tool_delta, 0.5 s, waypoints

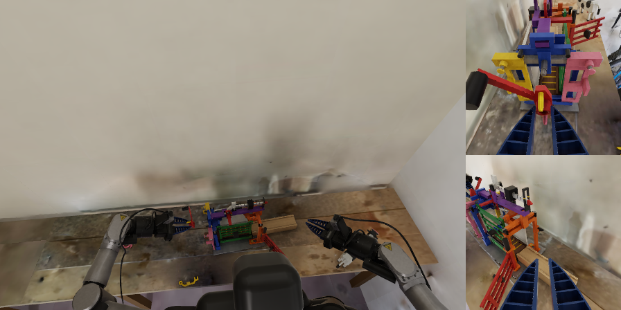R 284 933 421, -72 32 61, 64 0 76, 12. L -229 1004 451, 86 47 22, 24 3 -97, 17. Camera 1203, -2 76 65, 100 3 0

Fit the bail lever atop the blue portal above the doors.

R500500500500500500499 L515498520494495504483
